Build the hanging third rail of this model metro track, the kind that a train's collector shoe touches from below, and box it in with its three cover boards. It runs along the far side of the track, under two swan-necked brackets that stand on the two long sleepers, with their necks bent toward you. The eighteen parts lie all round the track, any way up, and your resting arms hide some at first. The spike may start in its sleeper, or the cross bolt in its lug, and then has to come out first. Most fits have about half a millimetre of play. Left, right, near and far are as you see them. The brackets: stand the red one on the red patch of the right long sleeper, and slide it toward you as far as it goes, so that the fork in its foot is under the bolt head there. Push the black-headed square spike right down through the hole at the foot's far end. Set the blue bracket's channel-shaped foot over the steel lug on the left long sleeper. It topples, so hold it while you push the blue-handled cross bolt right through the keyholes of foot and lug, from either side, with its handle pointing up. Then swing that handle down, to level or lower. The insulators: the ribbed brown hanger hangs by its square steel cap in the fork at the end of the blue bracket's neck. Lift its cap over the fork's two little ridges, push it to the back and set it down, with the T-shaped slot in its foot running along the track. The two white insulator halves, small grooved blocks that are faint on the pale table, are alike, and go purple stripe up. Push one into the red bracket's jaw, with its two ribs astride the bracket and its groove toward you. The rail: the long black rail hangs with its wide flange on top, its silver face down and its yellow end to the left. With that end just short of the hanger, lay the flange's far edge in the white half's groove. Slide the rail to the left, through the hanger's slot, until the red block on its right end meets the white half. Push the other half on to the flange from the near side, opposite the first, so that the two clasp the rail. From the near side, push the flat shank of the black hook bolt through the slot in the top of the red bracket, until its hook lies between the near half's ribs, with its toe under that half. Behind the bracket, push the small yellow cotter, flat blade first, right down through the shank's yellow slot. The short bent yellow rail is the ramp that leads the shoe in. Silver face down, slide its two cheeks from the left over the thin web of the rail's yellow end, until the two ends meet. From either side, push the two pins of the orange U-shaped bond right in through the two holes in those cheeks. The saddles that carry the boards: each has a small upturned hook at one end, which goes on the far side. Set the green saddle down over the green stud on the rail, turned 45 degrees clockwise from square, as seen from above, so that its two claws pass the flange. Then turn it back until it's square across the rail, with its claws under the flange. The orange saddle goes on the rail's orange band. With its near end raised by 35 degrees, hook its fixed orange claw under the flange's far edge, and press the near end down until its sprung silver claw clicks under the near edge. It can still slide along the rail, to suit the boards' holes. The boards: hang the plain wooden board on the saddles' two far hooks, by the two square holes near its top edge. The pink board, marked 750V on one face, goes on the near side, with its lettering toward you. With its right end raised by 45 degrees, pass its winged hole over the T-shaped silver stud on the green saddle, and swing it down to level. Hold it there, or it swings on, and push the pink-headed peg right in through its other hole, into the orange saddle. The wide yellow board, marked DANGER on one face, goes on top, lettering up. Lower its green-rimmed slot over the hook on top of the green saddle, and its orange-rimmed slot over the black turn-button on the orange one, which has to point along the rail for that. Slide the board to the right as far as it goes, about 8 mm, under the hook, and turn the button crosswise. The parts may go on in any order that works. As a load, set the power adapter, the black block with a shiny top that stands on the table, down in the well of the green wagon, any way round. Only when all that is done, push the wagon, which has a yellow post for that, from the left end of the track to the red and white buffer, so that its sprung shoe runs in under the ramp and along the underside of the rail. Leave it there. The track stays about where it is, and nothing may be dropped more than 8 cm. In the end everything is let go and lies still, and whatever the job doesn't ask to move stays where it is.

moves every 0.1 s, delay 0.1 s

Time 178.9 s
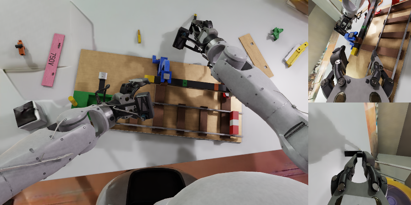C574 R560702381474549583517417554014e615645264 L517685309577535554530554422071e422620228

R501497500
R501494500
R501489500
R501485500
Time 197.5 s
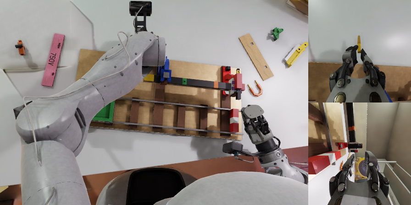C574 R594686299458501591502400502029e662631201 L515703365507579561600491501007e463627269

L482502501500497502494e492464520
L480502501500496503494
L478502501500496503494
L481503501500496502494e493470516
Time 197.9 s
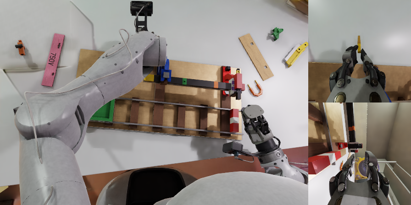C574 R594686299458501591502400502029e662631201 L515703365507579561600491501007e462625271

L483503501500497502494e494470516
L482502501501496503494
L480502502501496503494
L481503501500496502494e494475513
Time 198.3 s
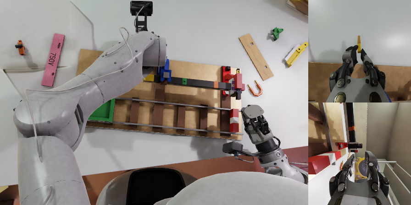C574 R594686299458501591502400502029e662631201 L514701366506578563600492501007e462623272

L487507496498497501494e496478512
L489508494498499502494
L493507495
L497505496
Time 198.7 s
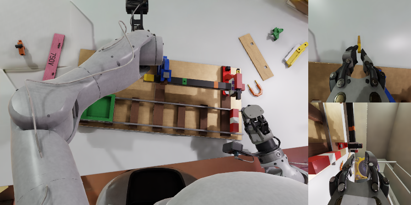C574 R594686299458501591502400502029e662631201 L511702366504578563600493503007e461619274

L499503498
hold
hold
hold
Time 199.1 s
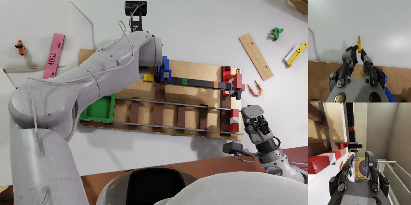C574 R594686299458501591502400502029e662631201 L511703365504579562600492504007e461618275

hold
hold
R506497499 L503493499
R512493498 L505485497499500498494
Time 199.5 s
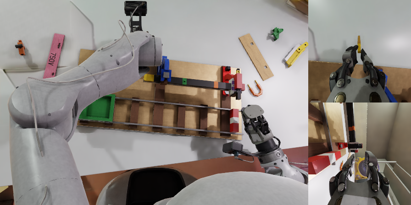C574 R594686299458501591503400502029e662631201 L511703365504579562600492504007e460618274

R516490505498503499500 L513478494498500489494
R517488512496506498500 L517475493498499481494
R515484525494508497500 L524472490497497475494
R514484536492510496500 L528471486495496471494
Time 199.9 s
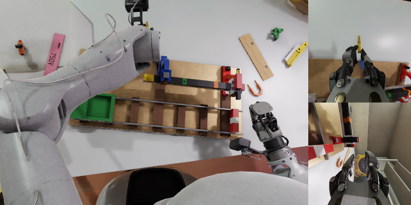C574 R601682304466508594501400509029e666626203 L519692362522578559595468506007e454617272

R514478546493512496500 L531469485492494470494
R515476551492513496500 L530470485490492471494
R513476547494511497500 L534471484489492472494
R510476541496509498500 L534474483487491474494
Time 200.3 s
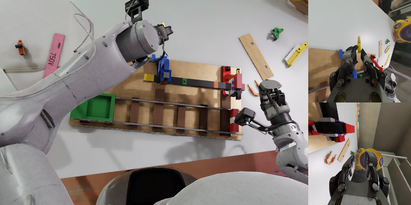C574 R607677320482522596497402522029e667626208 L531681356546571553575437519007e449620267

R508484530498506499500 L536477483484490476494
R505486522 L540478482482490476494
R504494514 L542481481480489478494
R504496511 L542484481478489480494
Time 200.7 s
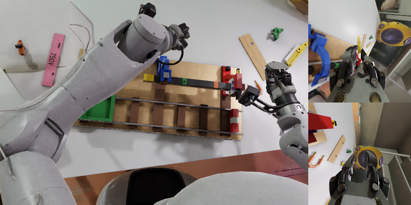C574 R610671331488525596498403525029e665630212 L546671349562565544546425547007e453628264

R502498506 L544485480476490483494e527515502
R502499502 L544488480475490485494e530511504
L543492481474491488494
L545495480472492489494
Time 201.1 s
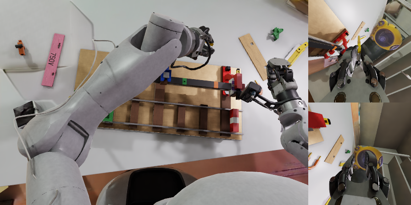C574 R611670333489525596498403524029e665630213 L563666340570564531520441578007e465634264

L545498480471493490494e538502508
L545501480471494491494e532493513
L537506484474497495494
L535507484477498496494
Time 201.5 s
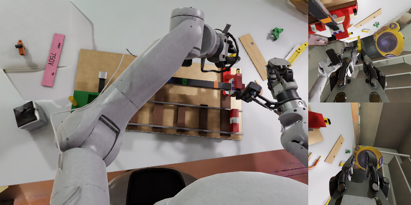C574 R611670333489525596498403525029e665630213 L581666331576564510506478597007e481635267

L526508489485498498494
L520508492492500499494e508489509
L511509496497500499494e498489509
L502511499
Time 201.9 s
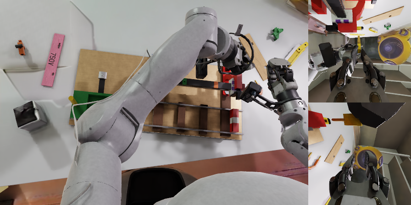C574 R611670333489525596498403525029e665630213 L592669327578562499504497600007e489632269

L498508500
L499502500
hold
hold
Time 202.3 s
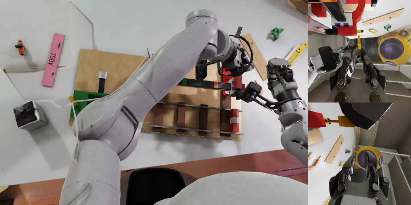C574 R611670333489525596498403525029e665630213 L592671327578563499504497600007e488632270

L499502500499499500494
L499504500499497499494
L499505500499496499494
L499504499500497499494e490500500
Le492498502
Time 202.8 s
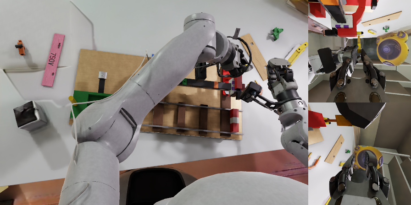C574 R611670333489525596498403525029e665630213 L592672327579562501500498600007e488633269

L498501500
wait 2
L500500500
L500502500
L500503500501499500494
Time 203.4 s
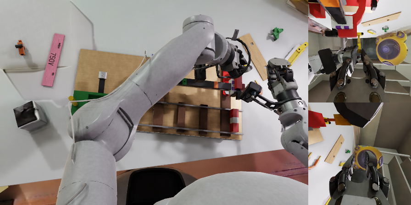C574 R611670333489525596498403525029e665630213 L591672327579562502499497600007e486632270

L500504500
L500503498e496497502
L500502499e496496503
hold
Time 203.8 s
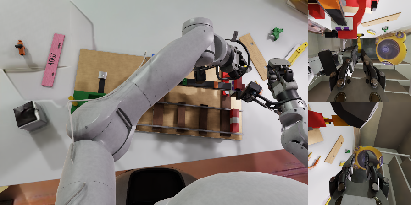C574 R611670333489525596498403525029e665630213 L591673327579562503498497600007e485632270

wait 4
L500502499
L500504499
L500506499
L500507499
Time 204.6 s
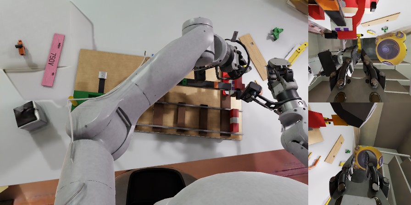C574 R611670333489525596498403525029e665630213 L591674327579562504498496600007e485631270

L500507499
L501506499e497496504
L500506499e496495504
L499506500
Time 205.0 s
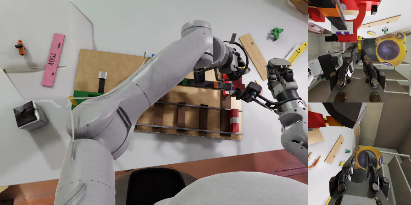C574 R611670333489525596498403525029e665630213 L592676327579562503498497600007e485631271

L499505500
L500505500
L500505499
L500504499
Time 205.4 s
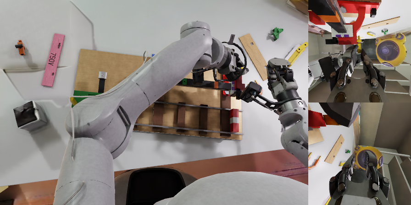C574 R611670333489525596498403525029e665630213 L591678327579562504498496600007e484631271

L500503499e498496503
L500502499e498496503
hold
hold
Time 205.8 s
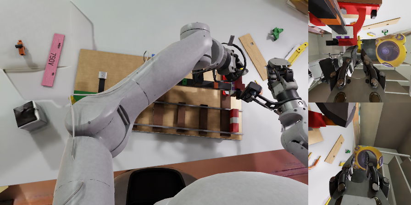C574 R611670333489525596498403525029e665630213 L592679327579562503498497600007e484630272

hold
L500500500500500499518
L500500500500500499518
L500501500500500500514
hold
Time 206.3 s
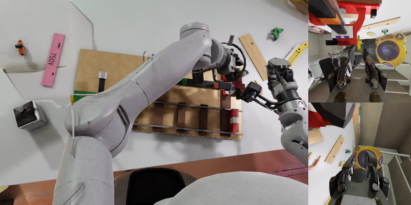C574 R611670333489525596498403525029e665630213 L591679327579561503498496600022e484630272

hold
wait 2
L498498500
L496496500
L491492500
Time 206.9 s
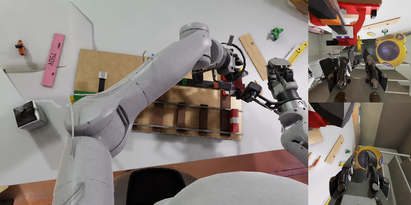C574 R611670333489525596498403525029e665630213 L591678327579561503499496600024e483630272

L487489500
L483486501
L480484501
L487490501e485494503
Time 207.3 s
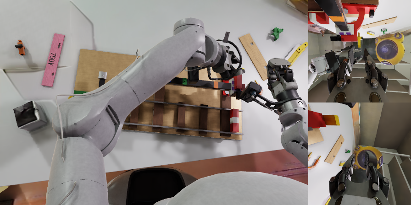C574 R611670333489525596498403525029e665630213 L585674327579562503499497600024e478629272

L496496501e493494503
hold
hold
hold
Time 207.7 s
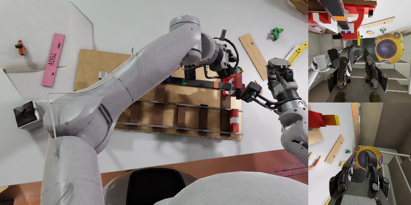C574 R611670333489525596498403525029e665630213 L583672327579562503498497600024e474628272

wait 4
R507503503499502501500 L494495500502501500500
R514505507499504502500 L488490499504502500500
R518506509498511508500 L485489498512506502500
R518506510497517513500 L485488496519510503500
R520506511497522518505 L484489489525513503500
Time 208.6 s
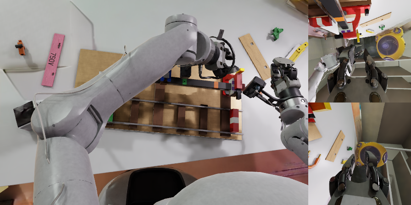C574 R618673336501528596511405528029e661635213 L578668326578562507507480598024e467626271

R522507512497525521505 L483489484529514504500e465488495
R523508513496527522506 L484492479529515504500e464485494
R523508514496527522500 L483492478530516505500
R523506514497527522506 L482493479529516505500
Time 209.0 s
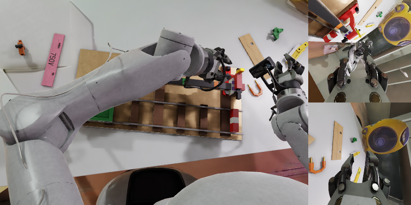C574 R628677340525536590544413523036e651645214 L572664320578560517525445580024e455622269

R523507514497527522500 L482493479529516504500
R522507515497527522506 L480494482530515504500
R522507515496527522500 L478495483530515505500
R521508515496527521506 L476496487529515505505
